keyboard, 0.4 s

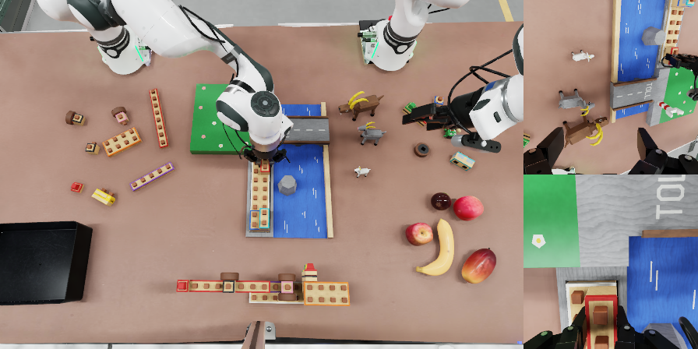R -5 992 389, 0 100 -3, 100 0 -1, 32. L 382 715 387, -41 88 26, -91 -42 -1, 81. Camera 1047, -2 94 33, 100 2 0

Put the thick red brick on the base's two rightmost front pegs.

R> a1 f4 x32 L> x1
